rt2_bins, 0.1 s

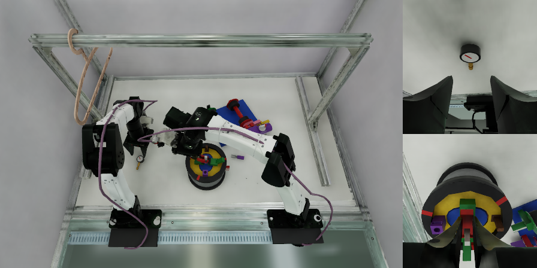R 209 76 171, 3 30 -95, 100 -9 1, 15. L 282 319 62, -11 5 -99, -21 -98 -3, 51. Camera -167 16 969, 51 3 -86, -1 -100 -4

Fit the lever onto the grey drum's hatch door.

0 128 128 128 128 128 128 255 128 128 128 128 128 128 107
